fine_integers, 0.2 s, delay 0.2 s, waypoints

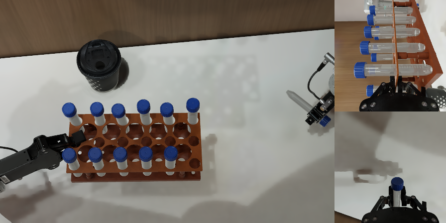R 596 -300 57, 8 7 -99, -63 78 0, 13. L 527 150 199, 35 -94 0, 0 1 -100, 4. Camera 208 35 970, 42 -4 -91, -10 -100 0
59598,-30048,5726,-10179,28635,630,1311,52683,14976,19882,-3657,20295,-20183,393

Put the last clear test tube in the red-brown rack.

57598,-26532,10230,-10330,28586,480,0,52693,15000,19827,-3712,20244,-20237,0
